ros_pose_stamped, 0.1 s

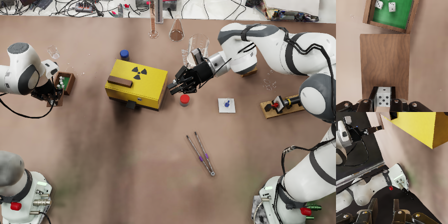R 358 -59 258, -42 87 -27, -26 -40 -88, 26. L 373 479 93, -7 0 -100, 10 -99 -1, 20. Camera -198 -30 1184, 44 -1 -90, 2 -100 2
right_pose: {position: {x: 0.3578, y: -0.0590, z: 0.2584}, orientation: {x: -0.797, y: -0.010, z: 0.255, w: 0.548}}
right_gripper: {position: 0.0260}
left_pose: {position: {x: 0.3726, y: 0.4787, z: 0.0930}, orientation: {x: -0.998, y: -0.053, z: 0.035, w: 0.002}}
left_gripper: {position: 0.0203}

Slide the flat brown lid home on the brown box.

right_pose: {position: {x: 0.3570, y: -0.0595, z: 0.2594}, orientation: {x: -0.796, y: -0.049, z: 0.232, w: 0.556}}
right_gripper: {position: 0.0263}
left_pose: {position: {x: 0.3818, y: 0.4856, z: 0.0784}, orientation: {x: -0.998, y: -0.056, z: 0.034, w: 0.005}}
left_gripper: {position: 0.0000}
